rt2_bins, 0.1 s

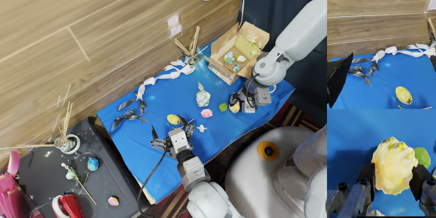R 348 1 56, 11 8 -99, 59 80 13, 34. L 421 341 277, 93 -24 -27, -25 -97 -1, 92. Camera 192 471 897, 38 -22 -90, -61 -79 -6

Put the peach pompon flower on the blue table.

0 128 128 126 128 128 128 255 128 128 128 128 128 128 0
